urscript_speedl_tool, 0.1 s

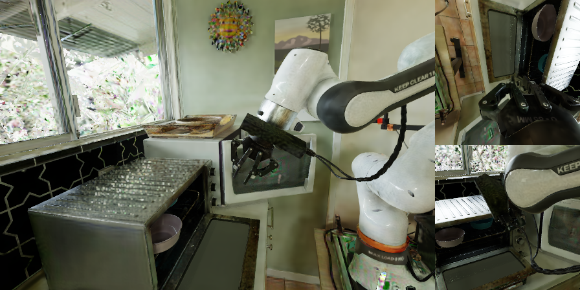R 58 213 525, -43 89 16, -86 -45 24, 29. Camera 476, -1 22 97, 100 4 0

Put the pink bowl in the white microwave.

speedl(in_tool([0.109, 0.023, 0.025, -0.04, 0.03, -0.03]), a=5)
rq_move(171)
